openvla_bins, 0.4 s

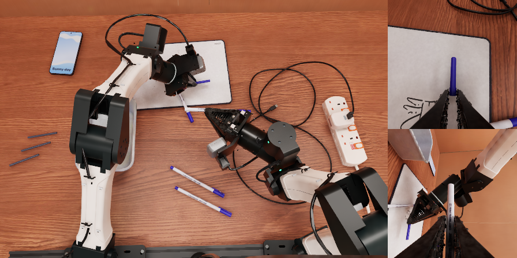R 40 -37 795, -82 -52 25, -1 -42 -91, 8. L -2 -136 976, 67 15 73, 19 92 -36, 7. Camera 905, 0 -35 -93

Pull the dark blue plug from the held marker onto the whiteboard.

128 128 128 128 128 128 5 128 131 135 128 128 128 2
